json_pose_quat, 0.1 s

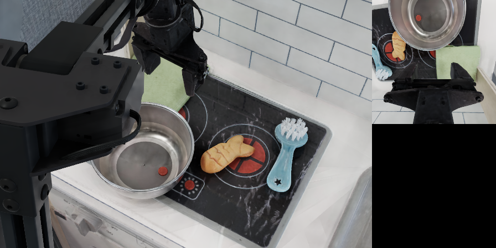R 337 110 88, 4 -9 -100, 7 99 -9, 56. Camera -5 -124 611, 46 29 -84, 53 -85 0
{"arm": {"position": [0.337, 0.110, 0.088], "rotation": [0.020, 0.032, 0.998, -0.044], "gripper": 0.056}}

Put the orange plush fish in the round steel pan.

{"arm": {"position": [0.318, 0.054, 0.085], "rotation": [0.011, 0.143, 0.989, -0.018]}}
